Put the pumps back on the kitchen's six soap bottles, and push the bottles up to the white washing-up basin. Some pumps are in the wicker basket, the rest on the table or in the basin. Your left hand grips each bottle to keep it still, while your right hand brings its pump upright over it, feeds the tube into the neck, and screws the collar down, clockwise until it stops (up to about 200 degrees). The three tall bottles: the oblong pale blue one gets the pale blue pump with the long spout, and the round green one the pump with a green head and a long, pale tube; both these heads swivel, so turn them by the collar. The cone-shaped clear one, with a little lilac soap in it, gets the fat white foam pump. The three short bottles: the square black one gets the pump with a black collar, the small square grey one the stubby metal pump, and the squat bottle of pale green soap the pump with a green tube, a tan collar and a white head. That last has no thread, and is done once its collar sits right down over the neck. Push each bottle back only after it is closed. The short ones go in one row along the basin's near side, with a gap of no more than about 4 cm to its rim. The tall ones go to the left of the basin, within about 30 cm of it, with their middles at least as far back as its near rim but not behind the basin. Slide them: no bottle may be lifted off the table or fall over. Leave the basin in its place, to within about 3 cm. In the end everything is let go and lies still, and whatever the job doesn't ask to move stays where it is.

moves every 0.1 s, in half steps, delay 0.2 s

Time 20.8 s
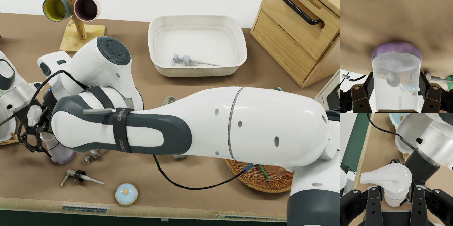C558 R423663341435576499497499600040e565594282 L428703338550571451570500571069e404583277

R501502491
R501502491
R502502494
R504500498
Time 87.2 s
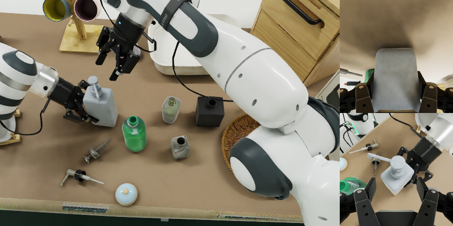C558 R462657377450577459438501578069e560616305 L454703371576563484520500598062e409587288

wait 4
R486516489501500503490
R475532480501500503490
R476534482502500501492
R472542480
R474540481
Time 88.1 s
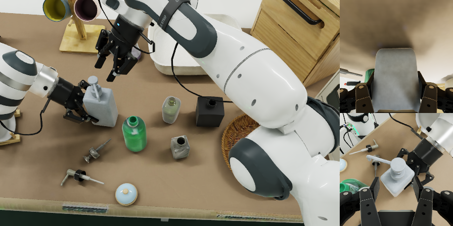C558 R460659375450576458437502578058e560616304 L454703371576563484520500598062e409587288

R476540482
R482536484
R485532486
R492522490506500502500
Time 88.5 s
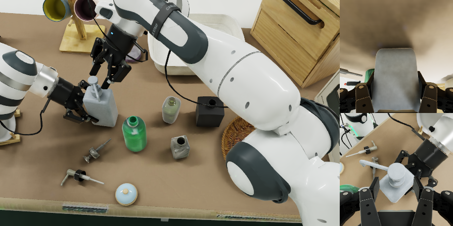C558 R456664372450576458438503578059e558616303 L454703371576563484520500598062e409587288

R496518491506500502500
R496516491506498502500
R495518490505498503500
R493518489506498502500
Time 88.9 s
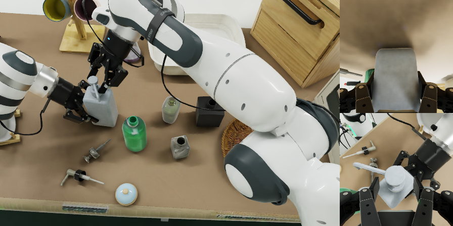C558 R454666371450576458438503578059e557616303 L454703371576563484520500598062e409587288

R493520489506500502500
R496516491506500502500
R500512493506500502500
R503506495508500503500
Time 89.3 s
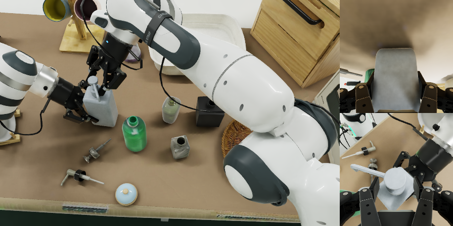C558 R453668370450576457438503578059e557616302 L454703371576563484520500598062e409587288

R505504496508500503500
R505502496506498502500
R506504490
R509514489
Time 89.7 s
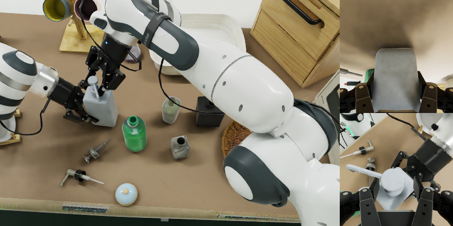C558 R452668371449576459438500578059e557615301 L454703371576563484520500598062e409587288

R510524492
R510528495
R508524498
R504514500
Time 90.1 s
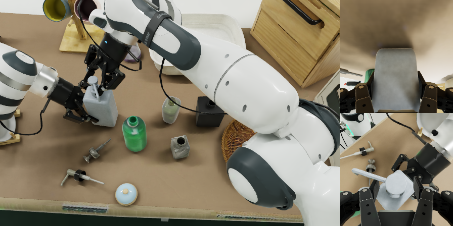C558 R453667370449576459437500578059e558613300 L454703371576563484520500598062e409587288

R501502503
R500496504
R498496503
R498496503
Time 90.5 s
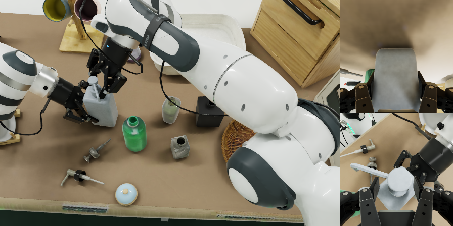C558 R454669369450576459437501578059e558613300 L454703371576563484520500598062e409587288

R496496502
R496498502
R498498503
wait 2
R499500502500500500460
R500502500500500500460
R498504499500500500460
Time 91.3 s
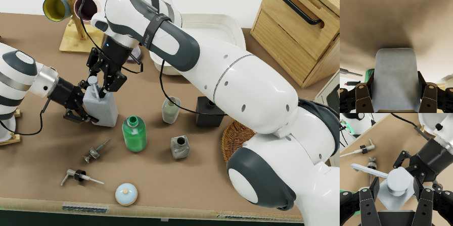C558 R453669370450577460437500578057e558613300 L454703371576563484520500598062e409587288

R498504499500500500460
R499504497497500501468
R498504499497500501468
R498504499497500501468
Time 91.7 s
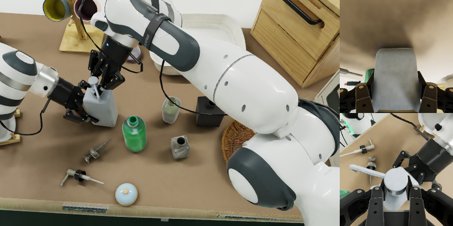C558 R453669370450577460437500578032e558613300 L454703371576563484520500598062e409587288

hold
hold
hold
hold
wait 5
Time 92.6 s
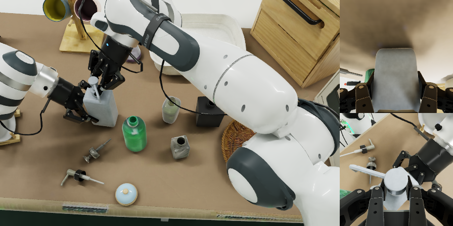C558 R453669370450577460437500578032e558613300 L454703371576563484520500598062e409587288

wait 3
R498508499499506502490
R498512499499510502490
R498514499499522502490
R497514501500534500490
R498514499502542501490
R498514499503548499490
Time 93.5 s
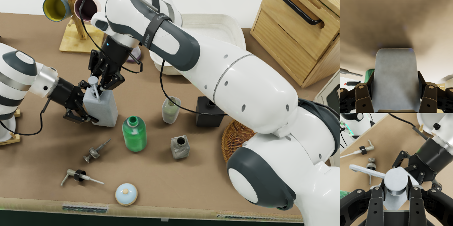C558 R453669370448576461441502581032e558611299 L454703371576563484520500598062e409587288

R501514498504550500490
R504514498504552500490 L504500498
R508514495504552500490 L506500499
R509516494504552500490 L506500499
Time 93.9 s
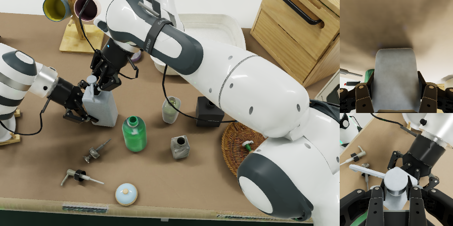C558 R452669371442576472459503591032e560604293 L454703372576563485520500598062e409587288

R510516495504552500490 L507500497
R511516493504550500490 L507500497
R511514493504550500490 L507500497
R511514493504550500490 L507500497
